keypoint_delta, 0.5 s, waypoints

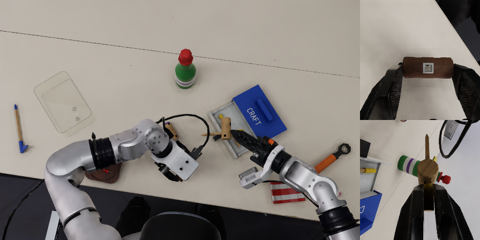R 128 826 184, -73 34 59, -41 -91 2, 10. L 9 924 113, 44 83 -35, -65 2 -76, 50. Camera 970, 0 97 25, 100 0 0

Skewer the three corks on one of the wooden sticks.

R499501500496493499503511498 L479484527594467557525467505
